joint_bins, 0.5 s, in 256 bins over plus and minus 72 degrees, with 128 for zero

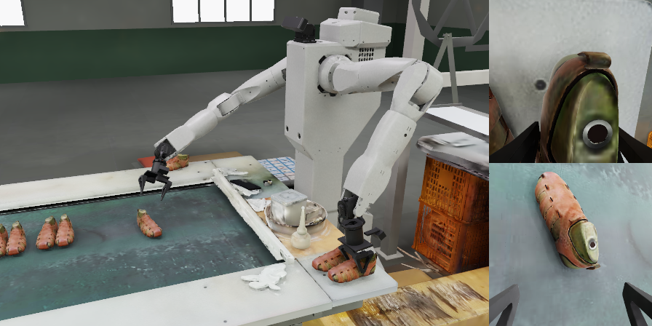R joints -56 -29 76 57 -13 1 36, 767 -49 64, 36 63 -69, 90 -5 43, 88. L joints -2 102 -55 -97 -84 -40 2, 216 688 42, -15 10 -98, -3 99 10, 56. Camera 981 1777 865, -31 -89 -34, -94 33 0

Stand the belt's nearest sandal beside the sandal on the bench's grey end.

128 143 130 106 130 136 126 253 127 126 128 130 127 129 126 217
